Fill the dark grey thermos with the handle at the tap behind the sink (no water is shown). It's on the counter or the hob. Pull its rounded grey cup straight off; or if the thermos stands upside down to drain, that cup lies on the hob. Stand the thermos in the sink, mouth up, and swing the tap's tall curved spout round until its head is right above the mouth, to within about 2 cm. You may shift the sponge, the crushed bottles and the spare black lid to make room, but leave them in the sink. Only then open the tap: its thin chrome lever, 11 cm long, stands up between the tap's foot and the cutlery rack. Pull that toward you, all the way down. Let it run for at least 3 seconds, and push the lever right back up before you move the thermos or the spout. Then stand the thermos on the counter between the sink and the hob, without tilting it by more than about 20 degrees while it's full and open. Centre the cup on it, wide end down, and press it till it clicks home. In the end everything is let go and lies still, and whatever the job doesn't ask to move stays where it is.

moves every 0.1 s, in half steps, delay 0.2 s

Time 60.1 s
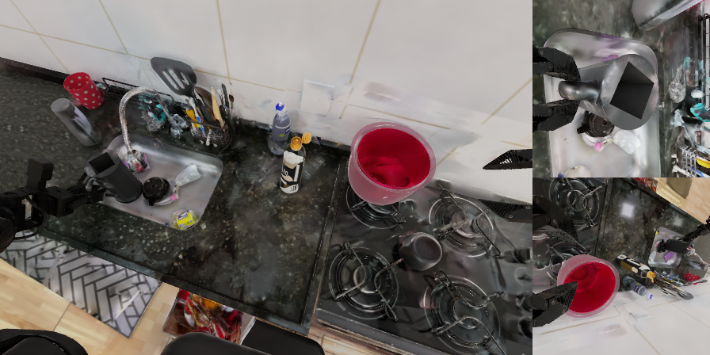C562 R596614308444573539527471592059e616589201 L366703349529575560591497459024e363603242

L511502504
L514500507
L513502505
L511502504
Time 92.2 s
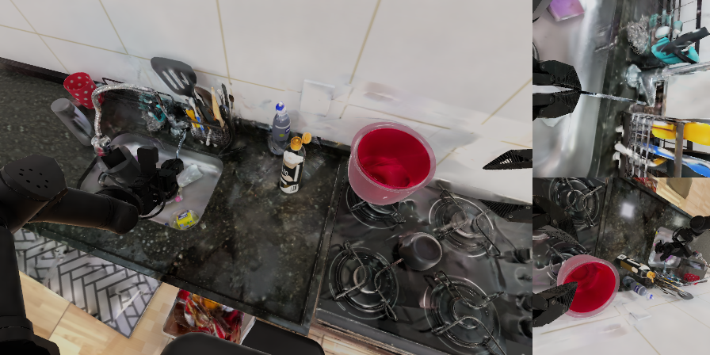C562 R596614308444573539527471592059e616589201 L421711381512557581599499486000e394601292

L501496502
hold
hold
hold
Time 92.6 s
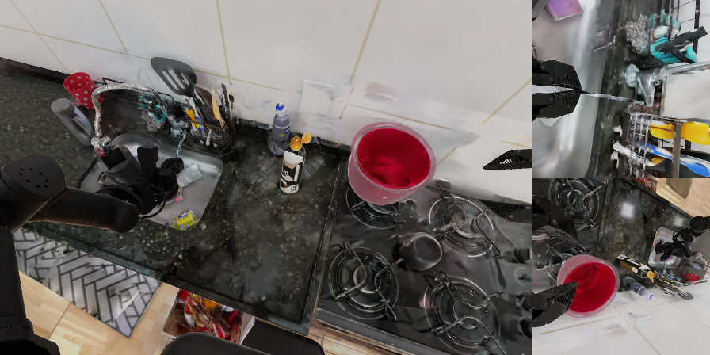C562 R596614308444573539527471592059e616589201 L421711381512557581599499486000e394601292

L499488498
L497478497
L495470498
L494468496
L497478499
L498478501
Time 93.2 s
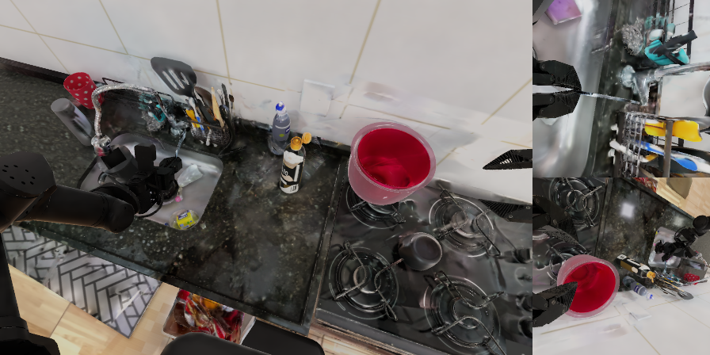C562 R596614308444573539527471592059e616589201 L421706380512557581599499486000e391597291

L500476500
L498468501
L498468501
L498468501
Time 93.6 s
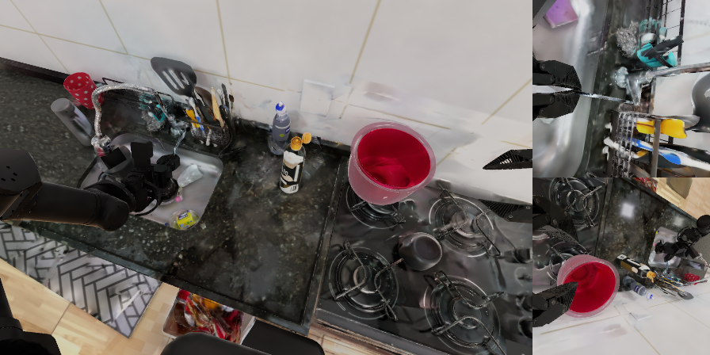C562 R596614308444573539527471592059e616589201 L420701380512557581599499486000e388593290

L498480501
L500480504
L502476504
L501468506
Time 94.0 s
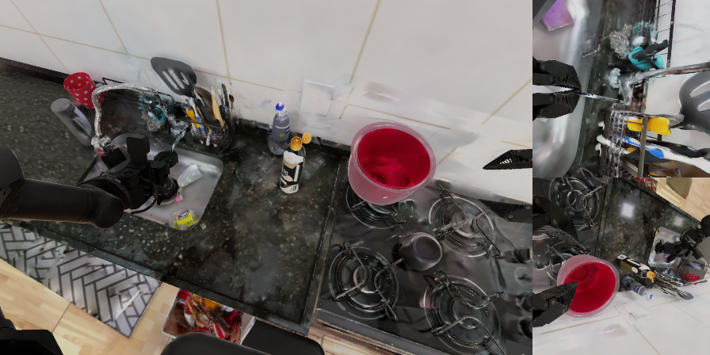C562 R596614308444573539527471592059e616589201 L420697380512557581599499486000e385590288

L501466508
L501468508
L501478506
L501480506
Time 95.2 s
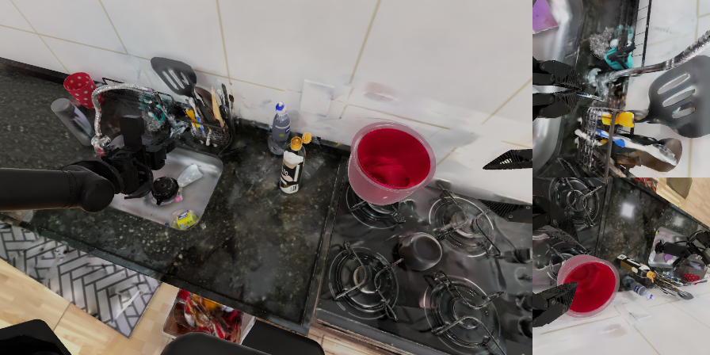C562 R596614308444573539527471592059e616589201 L422682385512557581599499486000e380582285

L504472518
L505470520
L504480514
L505482515
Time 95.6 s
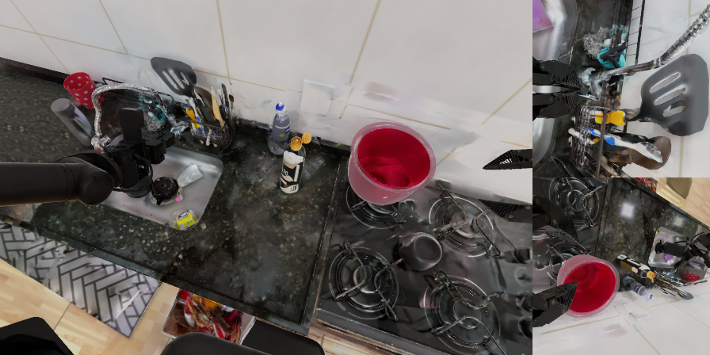C562 R596614308444573539527471592059e616589201 L422678387512558581599500486000e380580284

L504482518
L507476525
L508474527
L506482519
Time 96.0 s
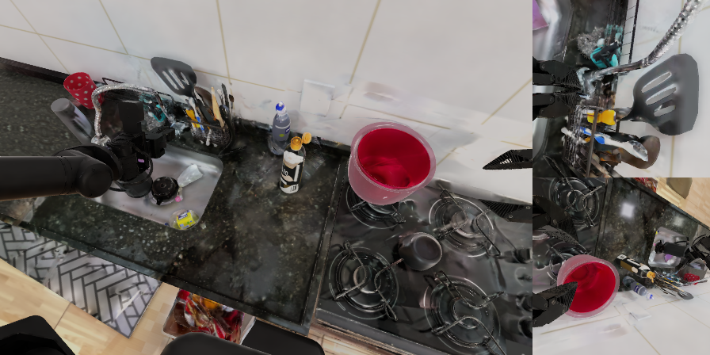C562 R596614308444573539527471592059e616589201 L423675390512558581599499486000e381579285

L507482521
L506484524
L505484522
L503490512
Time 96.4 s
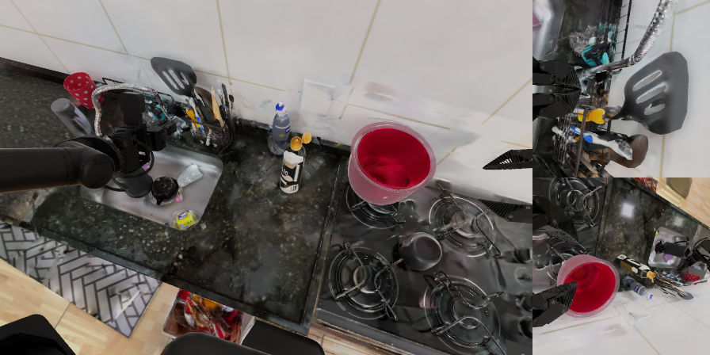C562 R596614308444573539527471592059e616589201 L425672394512558581599499486000e382578286

L502488510
L502488510
L502488510
L502488510
L502488510
L502488510
L502488510
L502488510
L502488510
L502488510
L502488510
L502488510
L499490498
L496492486
L492496477
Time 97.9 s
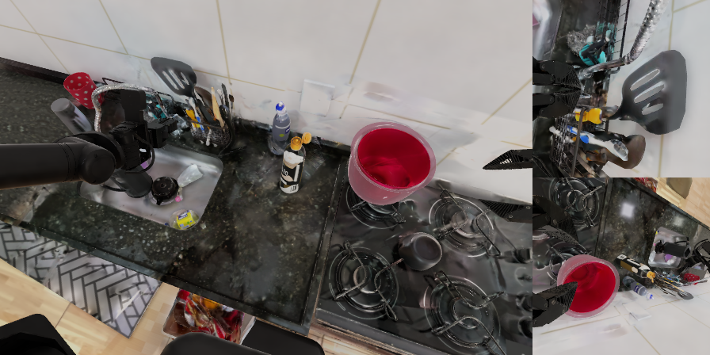C562 R596614308444573539527471592059e616589201 L425672394512558581599500486000e382577286

L489504472
L488508468
L488506468
L488508468
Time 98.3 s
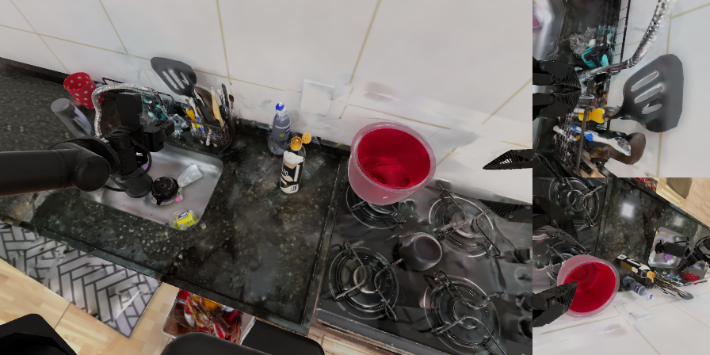C562 R596614308444573539527471592059e616589201 L423670390512557582599499486000e378578282

L488508468
L488508468500502500500
L489508476
L487506477
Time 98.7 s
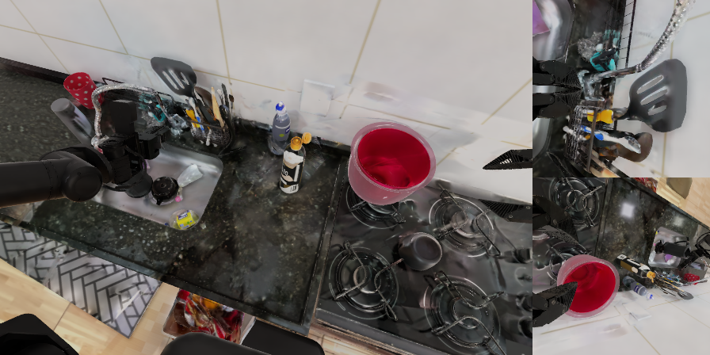C562 R596614308444573539527471592059e616589201 L421671385512556582599500485000e374579277

L487502475502504499500
L481504471
L481506471502504499500
L484502474
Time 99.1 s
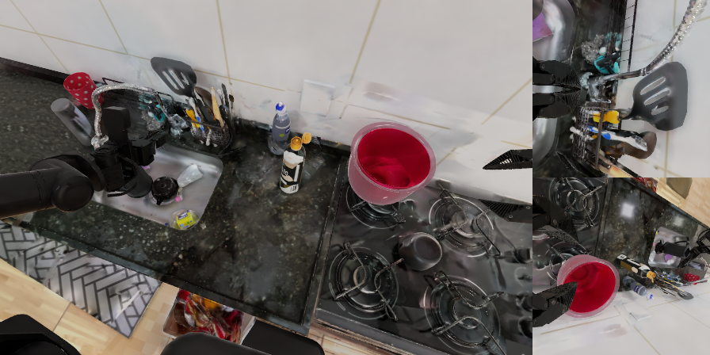C562 R596614308444573539527471592059e616589201 L418671380514555582599500483000e370582271

L481502473502504499500
L484500474504504498500
L486498480
L487498482503502497500
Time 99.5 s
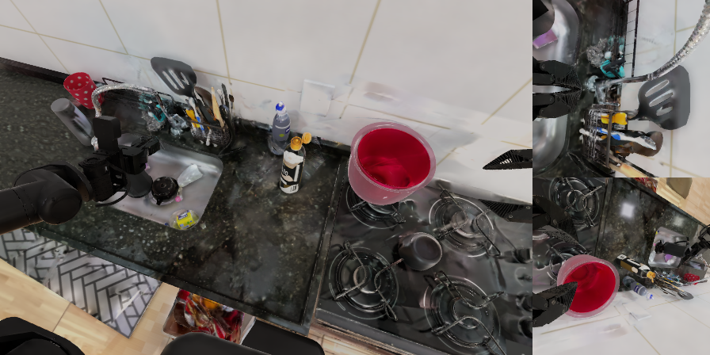C562 R596614308444573539527471592059e616589201 L415671376516554583598501480000e365588262

L486498478503506497500
L479504472502504499500
L480502474502504499500
L484502474502504499500
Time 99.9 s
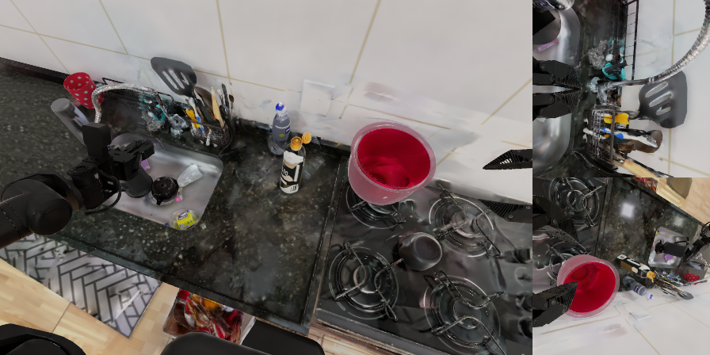C562 R596614308444573539527471592059e616589201 L411670372520551584597500477000e363595251

L481502473502504499500
L482502471502504499500
L483504477502502499500
L482506484501504497500
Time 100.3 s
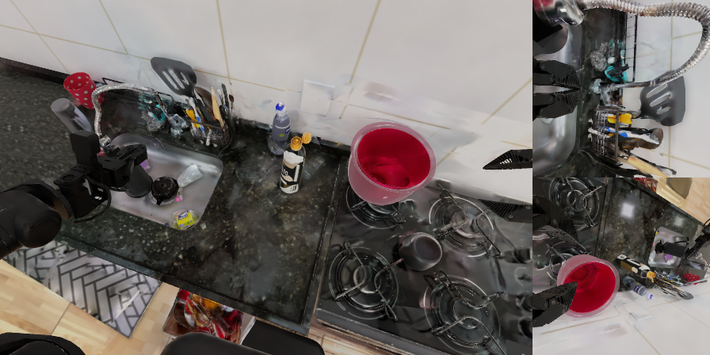C562 R596614308444573539527471592059e616589201 L408670367523549584596500474000e362598243

L476502491502508499500
L464502494501508502500
L464504494500506500500
L464504494500506500500
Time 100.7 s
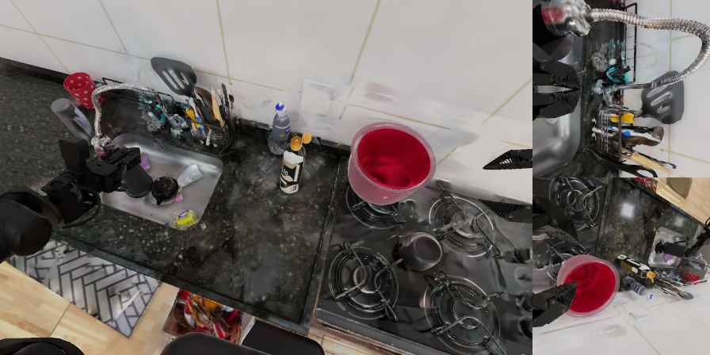C562 R596614308444573539527471592059e616589201 L404670365528548583595500468000e361599238

L464504494500506500500
L474504496
L477504502500504500500
L477504508500508500500
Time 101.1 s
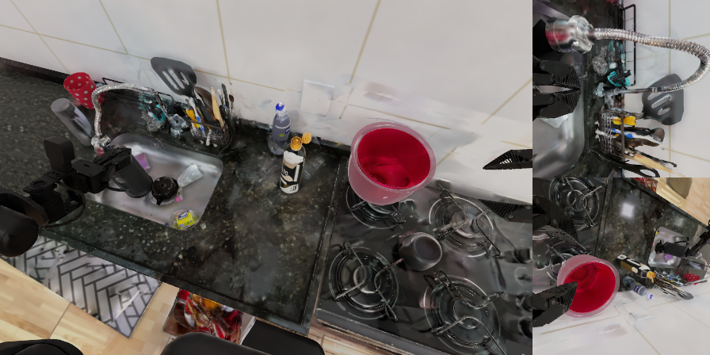C562 R596614308444573539527471592059e616589201 L399670365531547583594500465000e361598237

L469504514501508502500
L472504515501508502500
L473504512498506501500
L476504511498506501500
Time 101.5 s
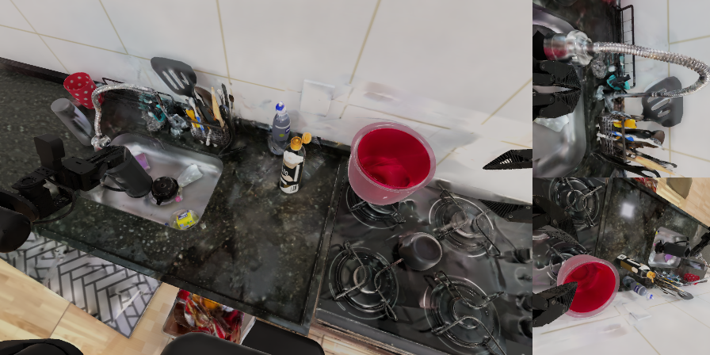C562 R596614308444573539527471592059e616589201 L393670367536546581591500459000e361598239

L477504513500506500500
L476504515500506500500
L474504516498506501500
L473504519498506501500
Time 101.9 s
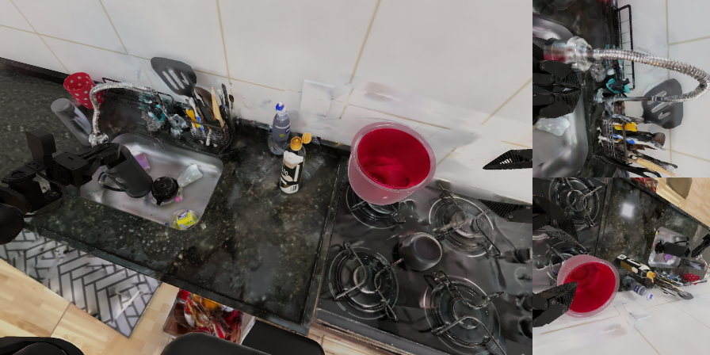C562 R596614308444573539527471592059e616589201 L389670370540547579589500454000e361597243

L475504518500506500500
L477504517500506500500
L477506517498508501500
L476504520499508503500
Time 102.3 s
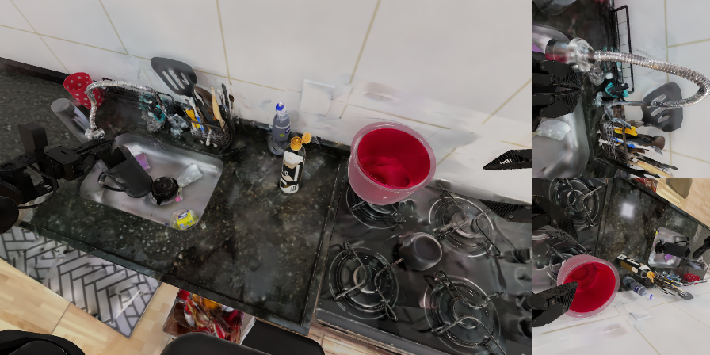C562 R596614308444573539527471592059e616589201 L385670373545546577587499450000e363595250

L474504520499506503500
L482506513
L482506513499506503500
L483504516500508500500
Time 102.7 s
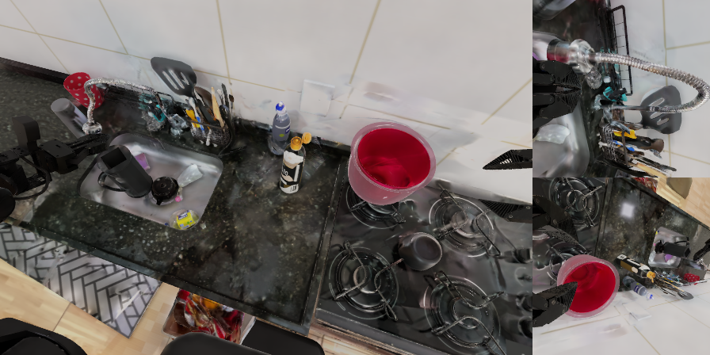C562 R596614308444573539527471592059e616589201 L381670377547547575584500446000e365594258

L482494532504506498500
L485484540505504498500
L483486536503504497500
L482492532501506497500
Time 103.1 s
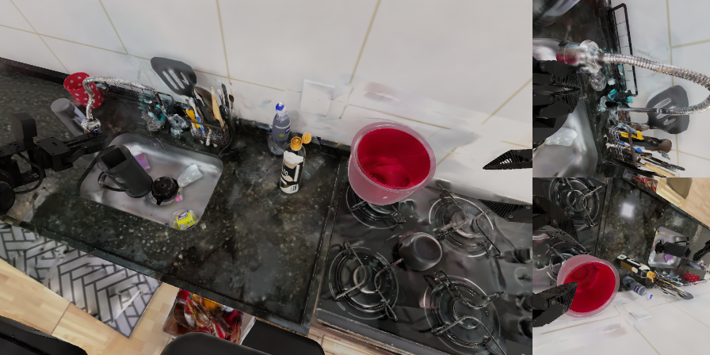C562 R596614308444573539527471592059e616589201 L377671380552548571581500441000e368602261

L480492533502506499500
L488490527
L494490505
L495496478
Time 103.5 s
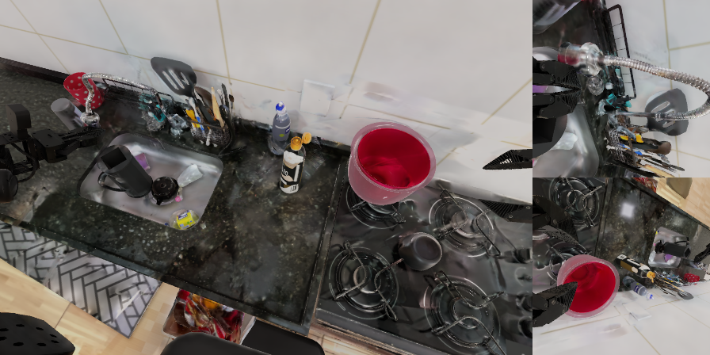C562 R596614308444573539527471592059e616589201 L374671384555548568578500437000e373609266

L491504467
L493506466
L496508471
L496508471
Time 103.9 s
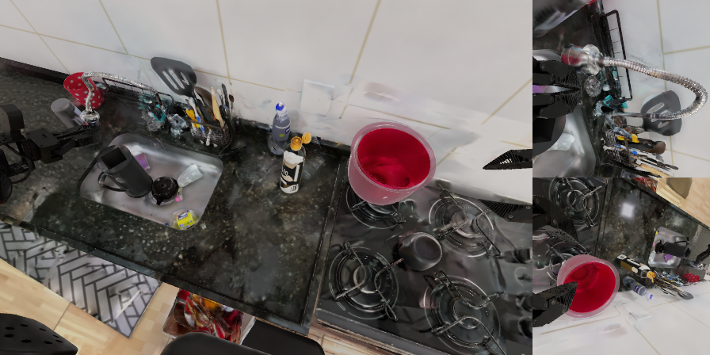C562 R596614308444573539527471592059e616589201 L373668381555546570578500438000e371606263

L495506469
L493506466
L492508464
L494508463
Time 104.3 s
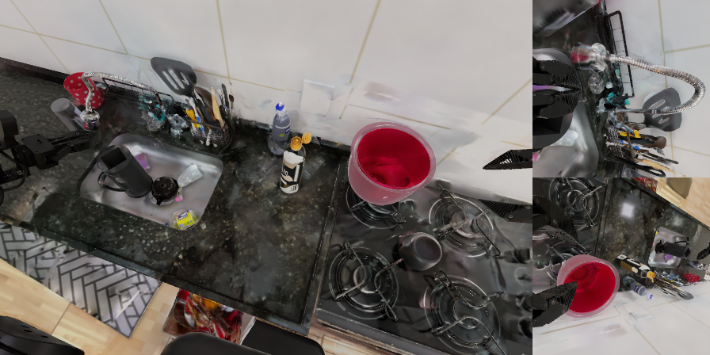C562 R596614308444573539527471592059e616589201 L372668376555546570578500438000e367602260

L494510463
L493512461
L494514468
L496514467
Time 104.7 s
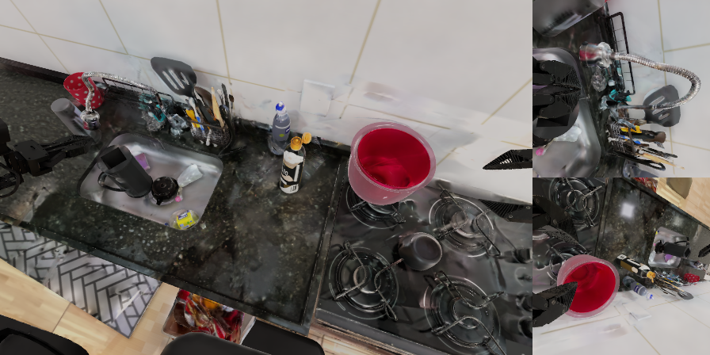C562 R596614308444573539527471592059e616589201 L370666371555545570579501438000e365596257

L496510467
L492510464
L490508463
L492502468
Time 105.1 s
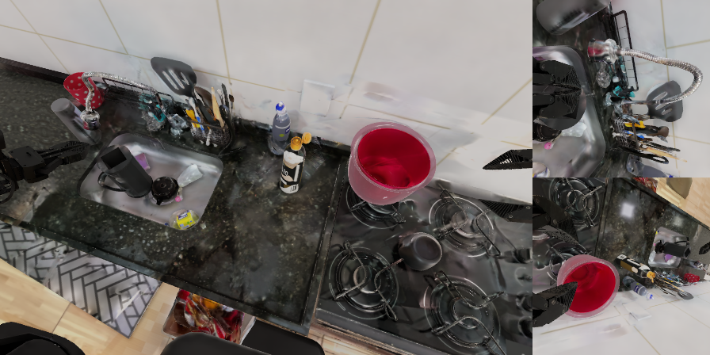C562 R596614308444573539527471592059e616589201 L370667366555547569578501437000e363593254

L493500470497498499500
L494502468
L496500476
L496510477496496502500
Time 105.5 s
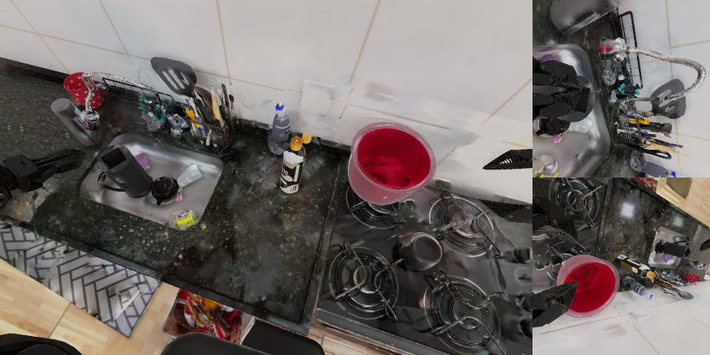C562 R596614308444573539527471592059e616589201 L368667359555548569578500438000e361594246

L497516475493494503500
L499520470491494504500
L500518471491494504500
L500518471491496504500
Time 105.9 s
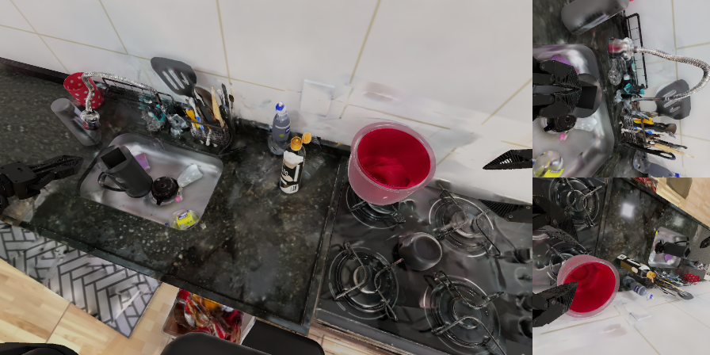C562 R596614308444573539527471592059e616589201 L367670355551551569581500441000e360593241

L498518472492496506500
L498514481495496502500
L502516484495494502500
L503524483489492505500
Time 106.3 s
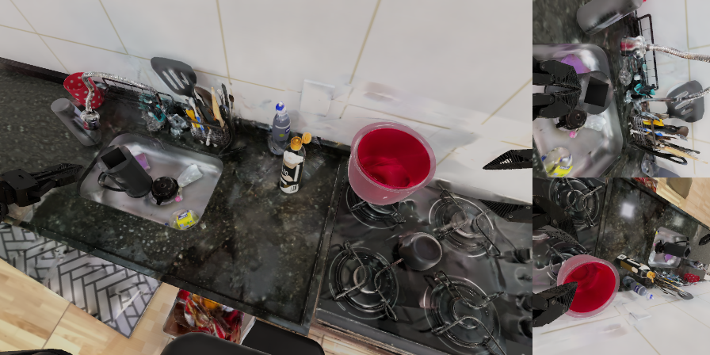C562 R596614308444573539527471592059e616589201 L367673350547556568582499443000e360592236

L507530481487494506500
L506526484490494507500
L503524483490494507500
L504522485491494504500
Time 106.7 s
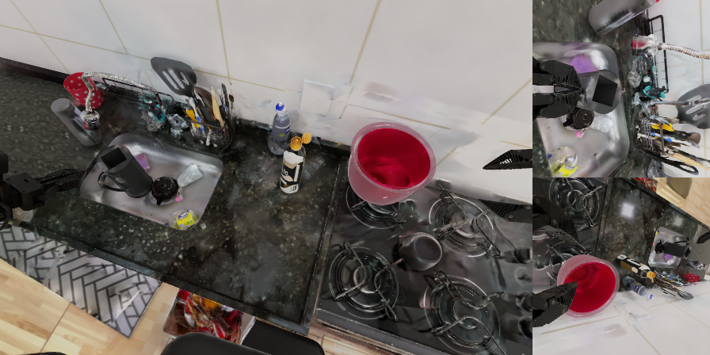C562 R596614308444573539527471592059e616589201 L367677348542562567585499448000e359591234

L503520488491494504500
L503520488491494504500
L504516489493496503500
L504516489495496502500
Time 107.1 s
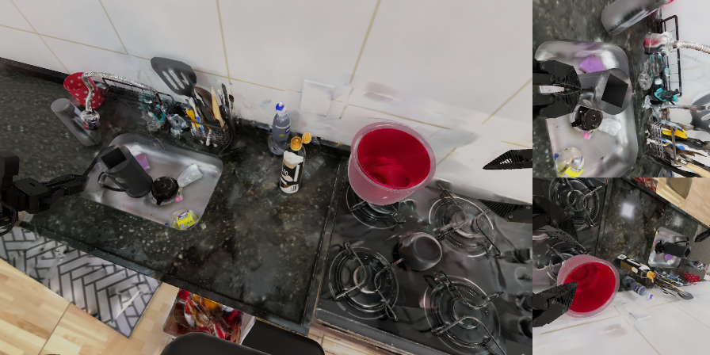C562 R596614308444573539527471592059e616589201 L367681346536567565588499452000e359590233

L504514489495496502500
L504514489495496502500
L503512492495496502500
L503512492495498502500
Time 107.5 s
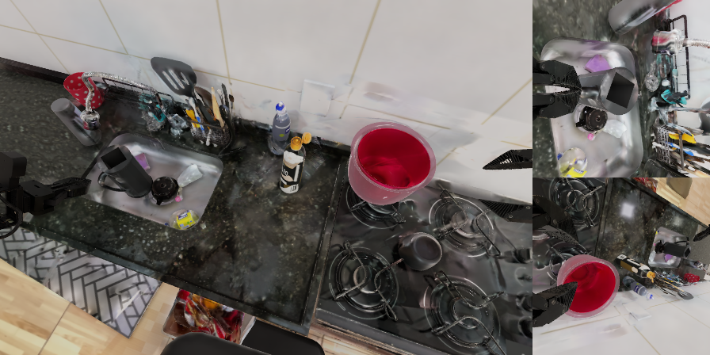C562 R596614308444573539527471592059e616589201 L368683345532571563589500455000e359589233

L502508495
L502510495496498502500
L503512492
L505512491496498500500
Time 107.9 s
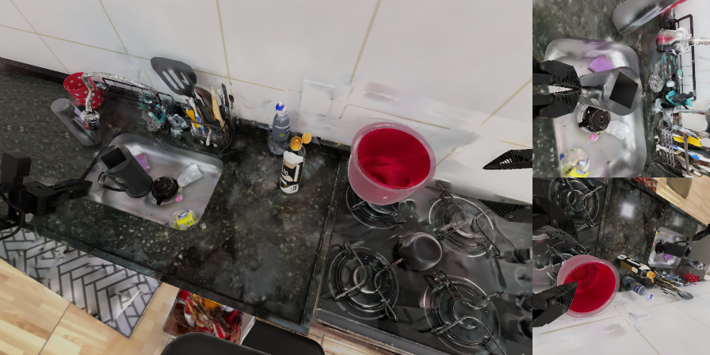C562 R596614308444573539527471592059e616589201 L367685344530573562590500456000e359589233

L502514490494496501500
L502514490495496502500
L506510493495498502500
L506512493495498502500
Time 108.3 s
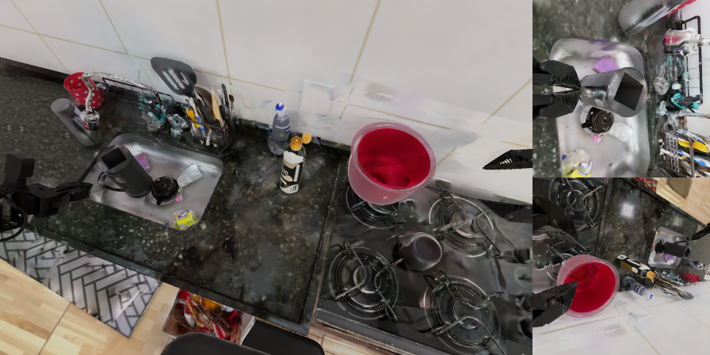C562 R596614308444573539527471592059e616589201 L368687343528575561591500459000e359589234

L504510494
L504508494
L502508495
L503506497
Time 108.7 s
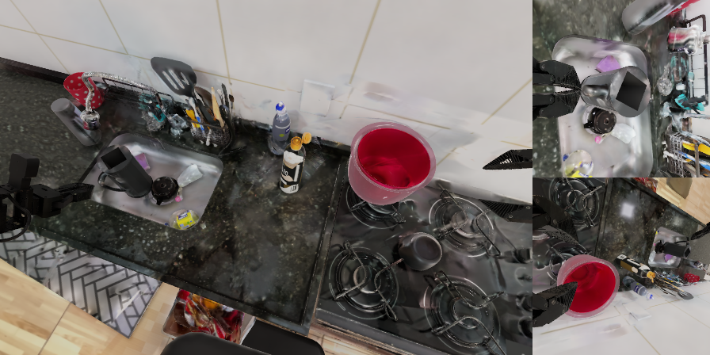C562 R596614308444573539527471592059e616589201 L368688343526576559591500459000e359588234

L503504497
L500504496
L500504496
L500502496
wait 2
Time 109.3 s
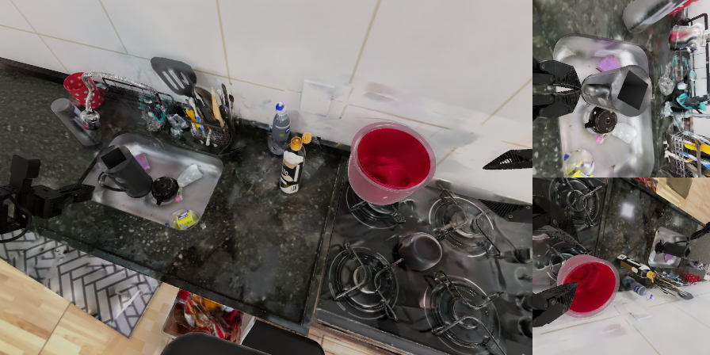C562 R596614308444573539527471592059e616589201 L368689342526576559591500459000e359588234

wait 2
L500500500498500501540
L500500500498500501540
L503500501500500500540
L503500501500500500530
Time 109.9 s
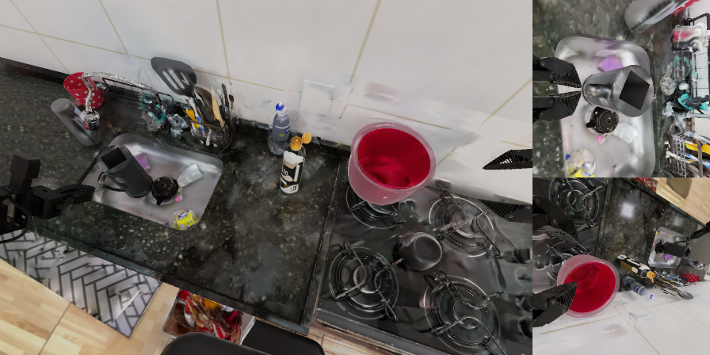C562 R596614308444573539527471592059e616589201 L368689342526577559591500459025e359588234

L500500500500500500518
L500500500500500500510
hold
hold
